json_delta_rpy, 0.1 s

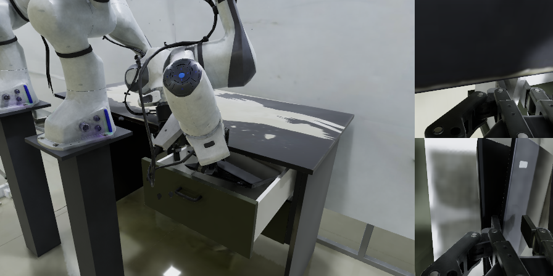R 95 -664 313, 60 15 -79, 80 0 61, 31. L 113 -490 269, -24 -35 -91, 9 -94 34, 20. Camera -475 -1017 665, 76 52 -39, 57 -82 3

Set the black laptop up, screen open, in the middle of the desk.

{"right": {"rotation": {"roll": 0.0, "pitch": 0.2, "yaw": 0.2}, "grip": 0.34}, "left": {"grip": 0.00}}
